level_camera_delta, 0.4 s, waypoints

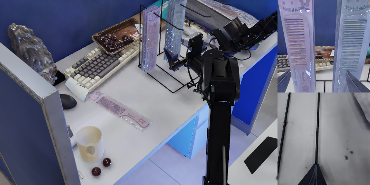R 310 831 1057, -50 78 37, 75 17 64, 4. L 132 684 950, -65 -12 75, 76 0 65, 87. Camera 843, 0 70 72, 100 0 0

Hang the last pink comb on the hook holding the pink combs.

R500500500500500500496 L412540432460492458501
